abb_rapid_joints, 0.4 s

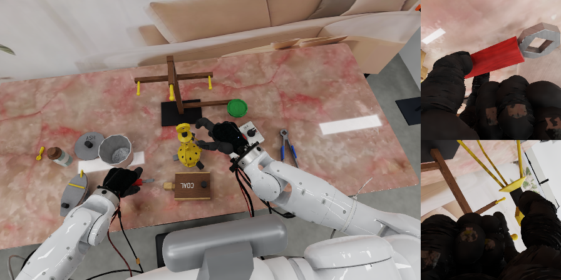R joints -88 -36 46 -118 -22 7 -25, 400 -51 238, 17 96 -23, -97 12 -23, 34, tips 8 -122 201, 6 -171 199, 8 -122 130, 21 -121 123, 31 -118 111. L joints 109 -38 -67 -115 57 8 -9, 341 185 54, 0 -49 -87, 100 2 -1, 17, tips -2 126 187, -6 161 189, -1 122 125, 9 123 120, 18 125 100. Camera 78 -32 914, 40 -7 -91, -17 -99 0
T_ROB_R: MoveAbsJ [-87.7,-36.3,45.8,-118.1,-22.1,6.6,-24.5], vmax, fine, tool0;
T_ROB_R: g_MoveTo 34.1;
T_ROB_R: Set_thumb [7.5,-122.4,200.6];
T_ROB_R: Set_index [6.0,-170.6,199.3];
T_ROB_R: Set_middle [8.3,-121.9,129.6];
T_ROB_R: Set_ring [21.2,-120.6,123.3];
T_ROB_R: Set_little [31.4,-118.1,111.3];
T_ROB_L: MoveAbsJ [109.4,-37.8,-66.6,-115.3,57.3,8.4,-9.3], vmax, fine, tool0;
T_ROB_L: g_MoveTo 17.0;
T_ROB_L: Set_thumb [-2.2,125.7,186.6];
T_ROB_L: Set_index [-6.4,161.2,189.0];
T_ROB_L: Set_middle [-0.9,121.8,125.4];
T_ROB_L: Set_ring [8.7,123.0,119.8];
T_ROB_L: Set_little [17.7,124.9,100.5];

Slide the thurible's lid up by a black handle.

T_ROB_R: MoveAbsJ [-86.2,-36.1,43.2,-112.6,-32.5,1.0,-29.6], vmax, fine, tool0;
T_ROB_R: g_MoveTo 37.1;
T_ROB_R: Set_index [6.0,-170.5,199.3];
T_ROB_R: Set_little [31.5,-118.0,111.4];
T_ROB_L: MoveAbsJ [97.4,-49.6,-59.7,-110.8,62.8,14.1,-18.8], vmax, fine, tool0;
T_ROB_L: g_MoveTo 0.0;
T_ROB_L: Set_thumb [-2.3,125.9,186.5];
T_ROB_L: Set_ring [8.8,123.0,119.9];
